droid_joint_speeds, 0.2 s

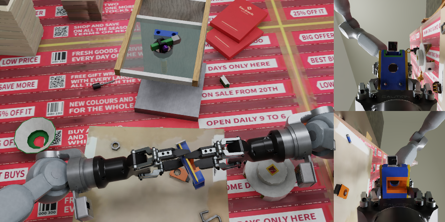R joints 42 39 -114 90 -46 33 60, 419 -56 134, -3 99 -9, -8 9 99, 64. L joints 3 -41 57 -90 49 -37 -40, 428 -49 134, 3 -99 10, 8 -10 -99, 64. Camera 126 24 840, 51 -6 -86, -11 -99 0

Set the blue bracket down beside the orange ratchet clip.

[0.00, -0.01, 0.00, 0.01, 0.00, 0.00, 0.00, 0.25, 0.00, 0.00, 0.00, 0.00, 0.00, 0.00, 0.00, 0.52]
